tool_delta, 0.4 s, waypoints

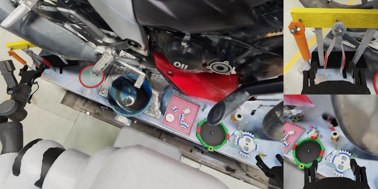R 482 698 -29, -5 58 81, 100 2 5, 72. L -513 743 377, -10 38 92, 99 -3 12, 69. Camera 904, 0 95 30, 100 0 0

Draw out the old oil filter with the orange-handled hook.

L493424468502530499474
